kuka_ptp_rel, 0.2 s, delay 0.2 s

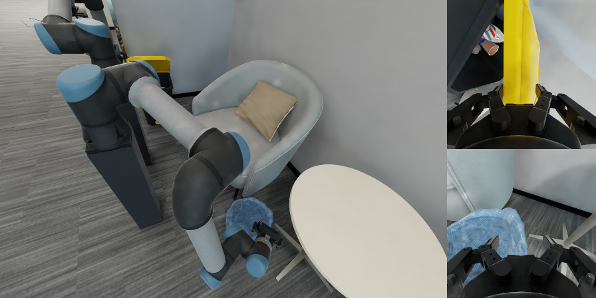R joints -243 7 62 -151 -37 -103, 582 -671 342, 68 44 -59, 56 -83 4, 85. L joints -88 -16 81 -128 -158 -13, 80 869 552, 93 -15 -33, 34 64 69, 61. Camera 161 -823 1242, 33 59 -74, 92 -38 11

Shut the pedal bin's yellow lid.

R: GRIP(85.0)
L: PTP_REL {A1 -0.09, A2 0.46, A3 0.53, A4 -1.07, A5 0.78, A6 3.73}
L: GRIP(60.8)
